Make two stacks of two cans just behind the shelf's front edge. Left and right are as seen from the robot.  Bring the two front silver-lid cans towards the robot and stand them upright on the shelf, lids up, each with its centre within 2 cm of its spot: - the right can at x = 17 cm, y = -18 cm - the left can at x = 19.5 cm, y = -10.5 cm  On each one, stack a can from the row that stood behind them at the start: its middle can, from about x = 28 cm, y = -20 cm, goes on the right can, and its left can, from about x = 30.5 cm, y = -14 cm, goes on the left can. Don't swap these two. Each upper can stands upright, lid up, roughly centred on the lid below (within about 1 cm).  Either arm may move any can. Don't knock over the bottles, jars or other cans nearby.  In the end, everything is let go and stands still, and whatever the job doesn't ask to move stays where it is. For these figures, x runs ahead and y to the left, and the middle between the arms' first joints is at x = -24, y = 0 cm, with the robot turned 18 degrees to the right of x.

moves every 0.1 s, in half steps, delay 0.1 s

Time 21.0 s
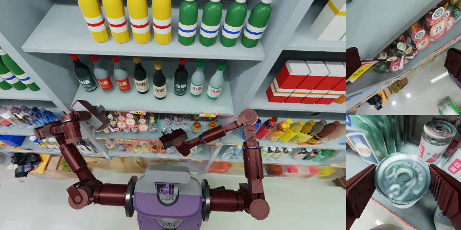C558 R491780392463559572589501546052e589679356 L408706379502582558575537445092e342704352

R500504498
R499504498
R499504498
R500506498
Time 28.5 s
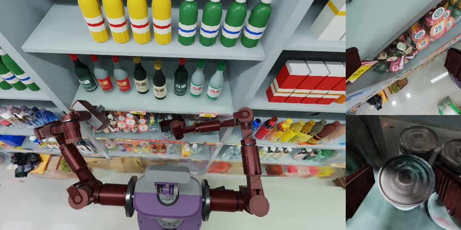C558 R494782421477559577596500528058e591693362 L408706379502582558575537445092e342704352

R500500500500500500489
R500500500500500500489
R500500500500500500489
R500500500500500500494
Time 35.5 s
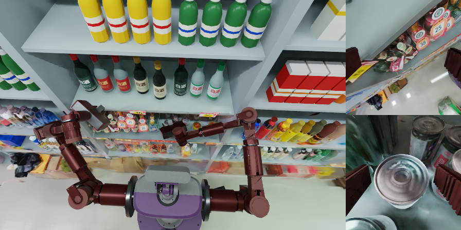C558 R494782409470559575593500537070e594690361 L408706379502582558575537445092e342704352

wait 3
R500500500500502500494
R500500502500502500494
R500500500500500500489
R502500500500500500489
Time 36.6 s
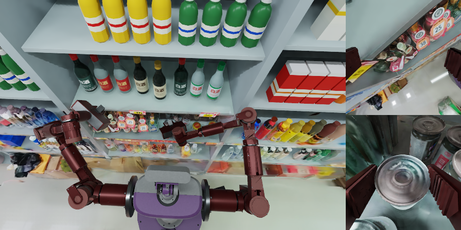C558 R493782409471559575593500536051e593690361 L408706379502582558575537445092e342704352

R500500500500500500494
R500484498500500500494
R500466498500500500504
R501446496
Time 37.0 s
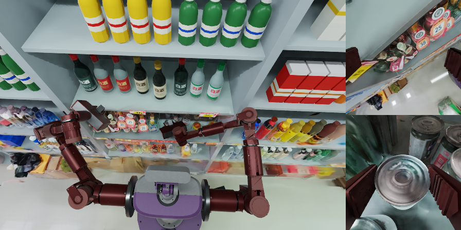C558 R494779409471560575593500536051e595687360 L408706379502582558575537445092e342704352

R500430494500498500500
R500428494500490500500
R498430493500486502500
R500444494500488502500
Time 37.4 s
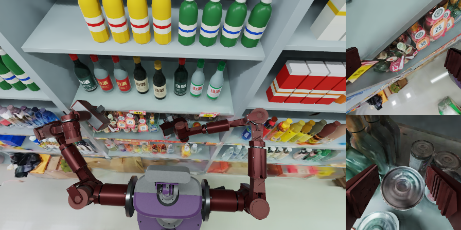C558 R494764408466560573591500542047e600680356 L408706379502582558575537445092e342704352

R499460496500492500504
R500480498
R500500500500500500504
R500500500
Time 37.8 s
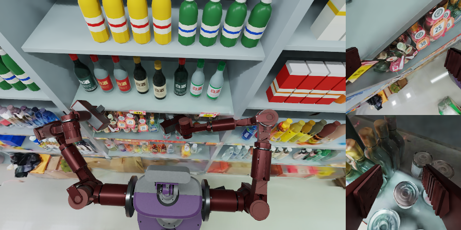C558 R493759407464560572589500545040e604677353 L408706379502582558575537445092e342704352

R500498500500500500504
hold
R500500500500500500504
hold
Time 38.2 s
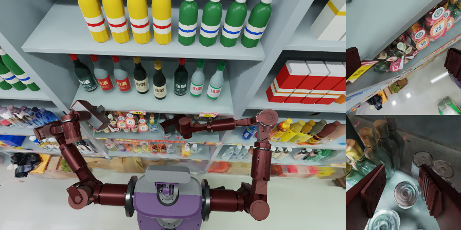C558 R493759407464560572589500545033e604677353 L408706379502582558575537445092e342704352

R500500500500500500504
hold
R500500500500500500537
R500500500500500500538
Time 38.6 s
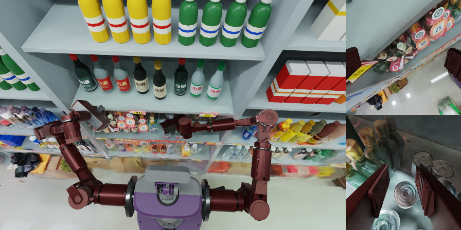C558 R493759407464560572589500545049e604677353 L408706379502582558575537445092e342704352

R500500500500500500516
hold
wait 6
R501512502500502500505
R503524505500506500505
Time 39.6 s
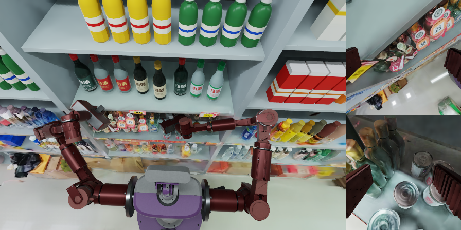C558 R493759407464559572589501545069e604677354 L408706379502582558575537445092e342704352

R501528504500506500500
R501520504
R501520504500506500500
R500526506500508500500
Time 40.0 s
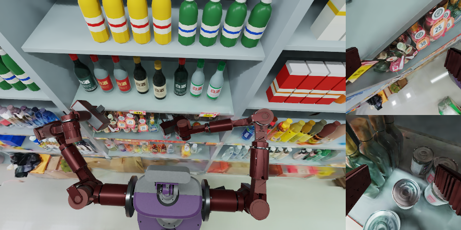C558 R494764408467559573591501541070e601680356 L408706379502582558575537445092e342704352

R501528504500506500500
R501526504500506500500
R499524504
R500522502500504500500
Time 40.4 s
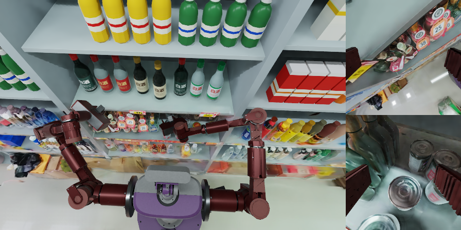C558 R494770409470559575593500537070e597682357 L408706379502582558575537445092e342704352

R501522502
R501520502
R502510500
R500510500
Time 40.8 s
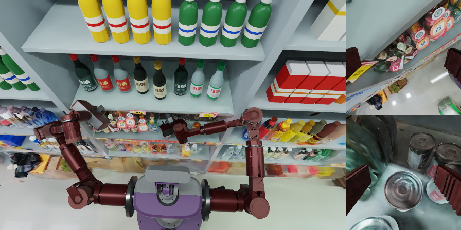C558 R494774409471559575593500536070e595685359 L408706379502582558575537445092e342704352

R500514502
R500514500
R500512500
R500512500
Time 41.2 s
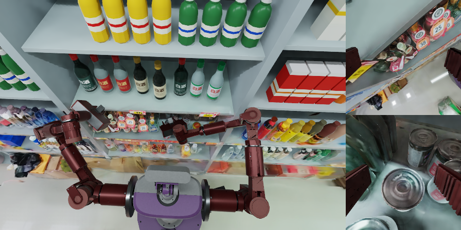C558 R494776409471559575593500536070e595686359 L408706379502582558575537445092e342704352

R500506500
R500506500
R500508502
R500508502
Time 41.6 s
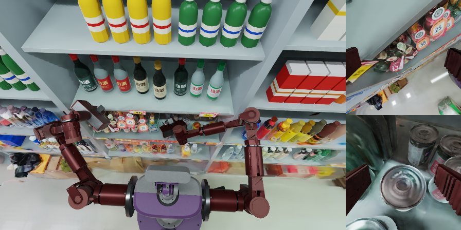C558 R494778410471559575593500536070e595687360 L408706379502582558575537445092e342704352

R500508500
R500508500
R500506500
R500504500e492496498
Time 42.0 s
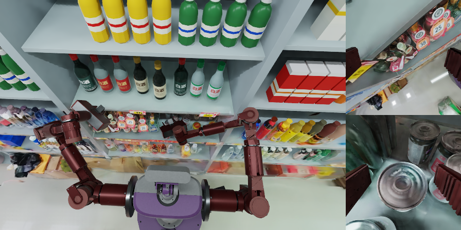C558 R494779410471559575593500536070e594688360 L408706379502582558575537445092e342704352

R500504500
R500504500
R500504500
R500504500
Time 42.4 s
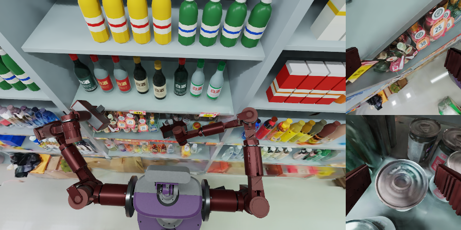C558 R494780410471559575594500535070e593688360 L408706379502582558575537445092e342704352

R500504500
R500504500
R500506500
R500506500
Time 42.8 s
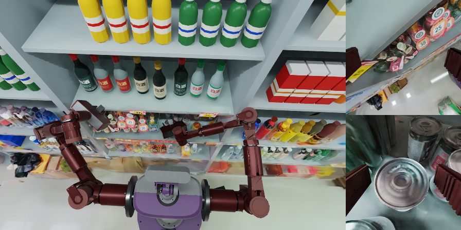C558 R494781410471559575594500535070e593688361 L408706379502582558575537445092e342704352

R500504500
R500504500
hold
hold
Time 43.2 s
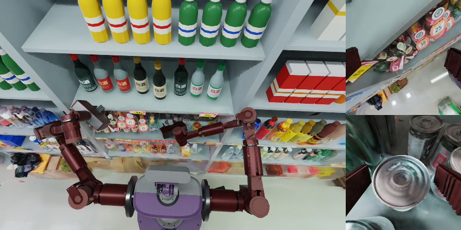C558 R494782410471559575593500535070e593689361 L408706379502582558575537445092e342704352

hold
hold
R500500500500502500491
R498500500500502500491
R498500500500500500482
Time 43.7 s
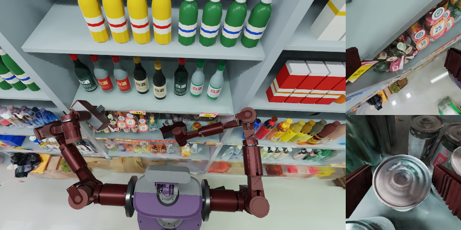C558 R494782410472559575594500535063e593689361 L408706379502582558575537445092e342704352

R500500500500500500482
R500500500500500500482
R500500500500500500482
R500500500500500500491
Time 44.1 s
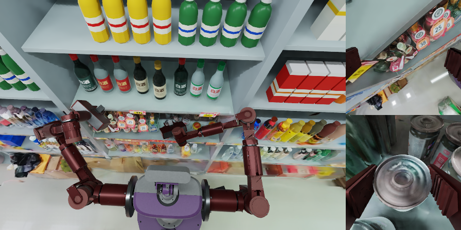C558 R494782410472559575594500535051e593689361 L408706379502582558575537445092e342704352

R500500500500500500491
R500486500500500500491
R500474500
R501472502
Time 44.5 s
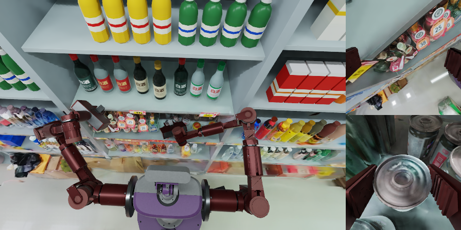C558 R494780410472560575594500535051e593688360 L408706379502582558575537445092e342704352

R500472502
R500482500
R500494500
hold
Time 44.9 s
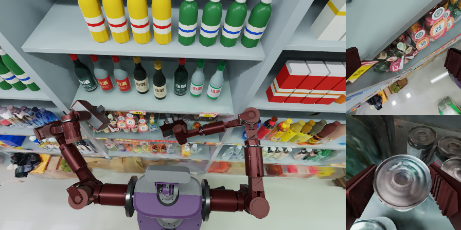C558 R494777410472560575594500535051e594685359 L408706379502582558575537445092e342704352

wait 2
R500482498
R499464496500496500490
R500448494500494500490
R500438494500494500490
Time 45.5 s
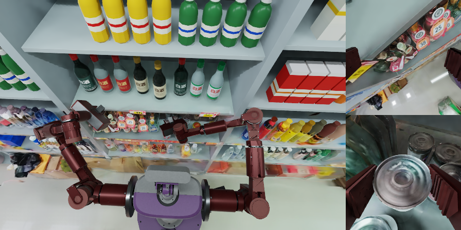C558 R494770409471560574593500537051e597681357 L408706379502582558575537445092e342704352

R498444485500494500490
R496454476500494502490
R496474474
R496492476502498500490
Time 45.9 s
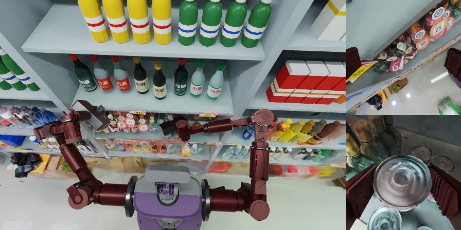C558 R493760405467560573591501541051e600676354 L408706379502582558575537445092e342704352

R496498476
R496498484
R497498487500498500490
R498500483e496484491
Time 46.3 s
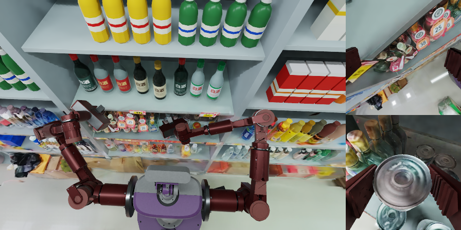C558 R492760400466559573591500542051e599674352 L408706379502582558575537445092e342704352

R496500483e492482490
R498500485500498500490
R497500487
R497502487
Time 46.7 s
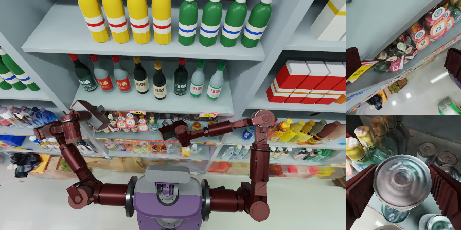C558 R492760397465560572590501543051e598672351 L408706379502582558575537445092e342704352

R497502487500498500490
R499502489
R500500492
R498502493e494488492
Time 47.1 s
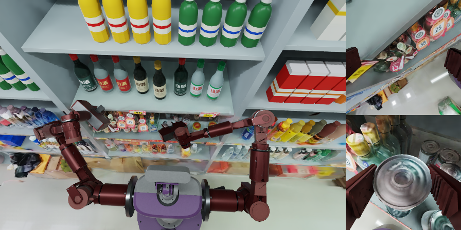C558 R492761395465560572590501544051e598672351 L408706379502582558575537445092e342704352

R499504496e492488492
R499504496
R499504496
R499504496
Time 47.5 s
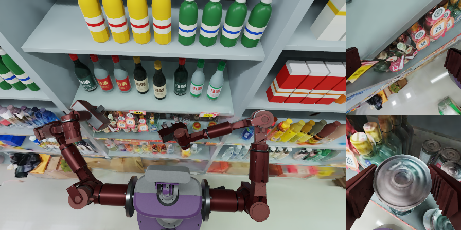C558 R491761394464559572590501544051e596671350 L408706379502582558575537445092e342704352

R499504496
R501504496
hold
R500502500e496488493
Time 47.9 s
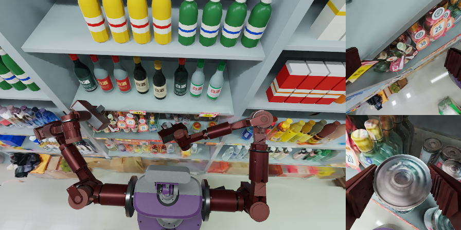C558 R491761393464559572590501544051e595670350 L408706379502582558575537445092e342704352

R498504500e494488492
R500504500
R500506500
R500506498
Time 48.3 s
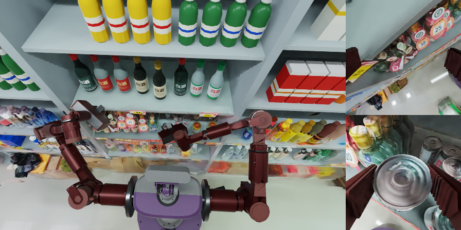C558 R491763393465559572590500544051e594670350 L408706379502582558575537445092e342704352

R500504498
R500504500
R500504500
Re496490493
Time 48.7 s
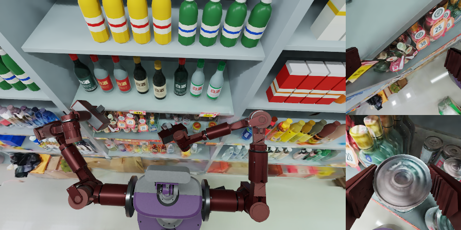C558 R491763393464559572590501544051e594670350 L408706379502582558575537445092e342704352

Re496490493
hold
hold
hold
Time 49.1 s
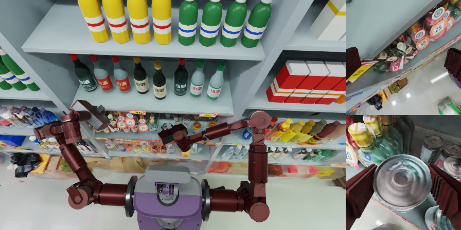C558 R491764392464559572590501544051e593669349 L408706379502582558575537445092e342704352

R500500500500498500514
R500502500500498500510
hold
hold
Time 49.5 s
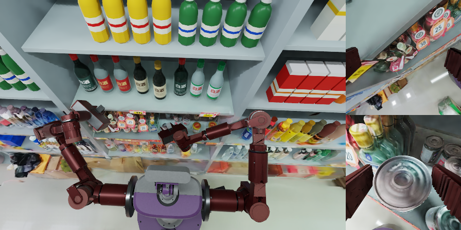C558 R491763393464559572590501544062e594668349 L408706379502582558575537445092e342704352

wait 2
R500480500
R500458500
R516446510
R532442520
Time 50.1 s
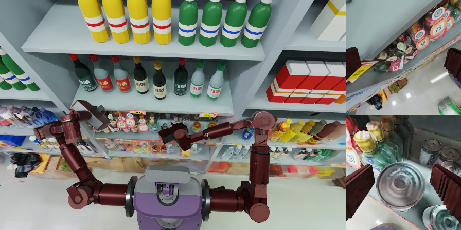C558 R492757393464559572589501545062e598666346 L408706379502582558575537445092e342704352

R536454521
R533468518e537478474
R518484511e517484482
R503494503
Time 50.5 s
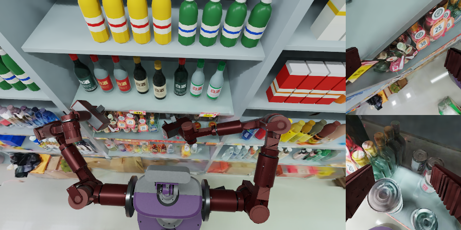C558 R498749397464559572590501544062e606662342 L408706379502582558575537445092e342704352

hold
hold
R523518516e512504501
R571560545502502500500e540516504
R609592552e561524505
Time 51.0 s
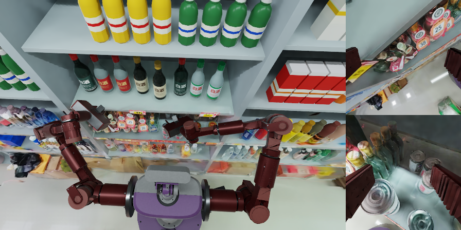C558 R505755401464558573590501544062e610663341 L408706379502582558575537445092e342704352

R593582531499500498500e551520502
R541536510e525508500
R506506501
hold
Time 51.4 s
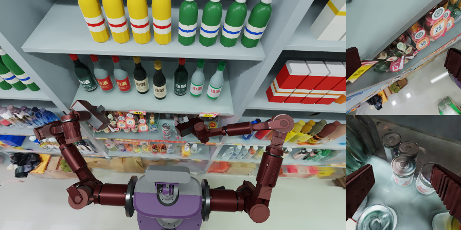C558 R517766406465559572590500543062e616666342 L408706379502582558575537445092e342704352

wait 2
R499510504
R499522506500498500500
R497528505
R497520505
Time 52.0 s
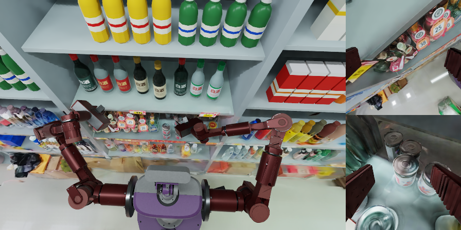C558 R516769406464559572589500545062e616668344 L408706379502582558575537445092e342704352

R497518505
R497524505500498500500
R499528506
R498528508e489510512
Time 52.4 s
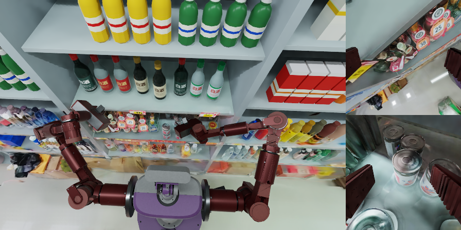C558 R516773407463559572589500546062e614671347 L408706379502582558575537445092e342704352

R497516503e489500503
R497516503500498500500
R497522505
R497526505500498500500
